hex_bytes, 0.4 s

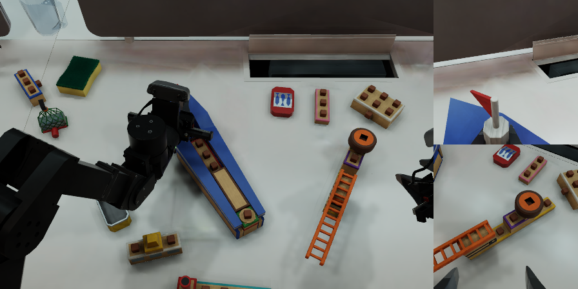R 308 530 317, -38 65 66, 86 -1 51, 50. L -69 624 540, 27 16 95, 96 3 -27, 15. Camera 719, 0 82 57, 100 0 0

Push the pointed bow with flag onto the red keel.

8008008008008008006B37E188A7B47B18297E6FFF
